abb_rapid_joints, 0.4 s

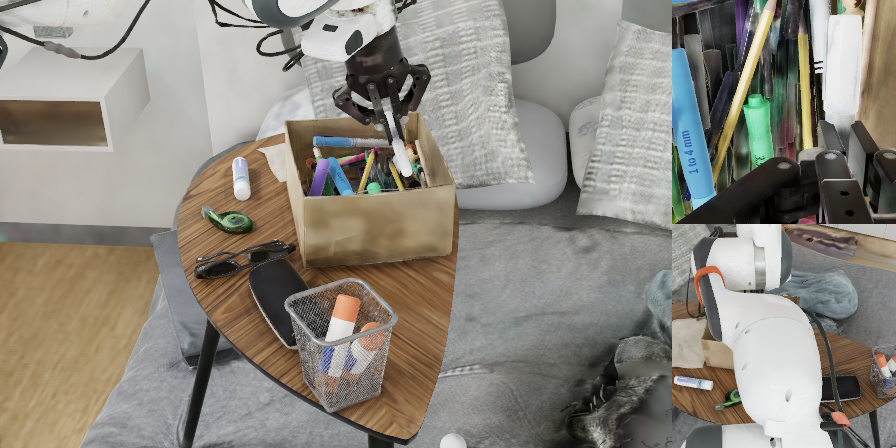R joints 5 44 19 -60 -12 117 107, 782 244 134, 25 13 -96, 96 7 26, 11. Camera 656 -1123 820, 3 86 -52, 100 -4 -1
MoveAbsJ [5.0,44.3,19.2,-60.3,-11.5,116.6,107.4], vmax, fine, tool0;
g_MoveTo 10.9;

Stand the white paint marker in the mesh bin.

MoveAbsJ [4.8,43.6,19.3,-61.0,-11.4,116.3,107.2], vmax, fine, tool0;
g_MoveTo 0.0;
